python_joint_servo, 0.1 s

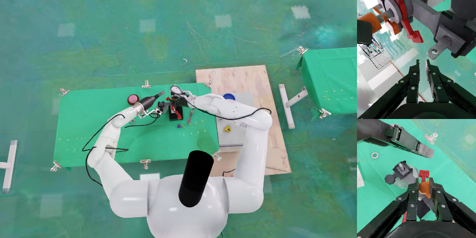R joints 106 -68 -94 80 -106 -43 101, 553 53 269, 41 50 -76, 77 -64 0, 20. L joints -66 54 45 -60 83 34 85, 620 118 221, 64 -54 -54, -6 67 -74, 12. Camera 55 30 1415, 30 -1 -95, -3 -100 0
right.servo_j([1.846, -1.181, -1.634, 1.388, -1.849, -0.747, 1.771])
right.gripper.move(0.020)
left.servo_j([-1.148, 0.949, 0.792, -1.051, 1.447, 0.596, 1.477])
left.gripper.move(0.012)

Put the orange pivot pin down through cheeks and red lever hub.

right.servo_j([1.832, -1.182, -1.640, 1.397, -1.884, -0.738, 1.789])
right.gripper.move(0.000)
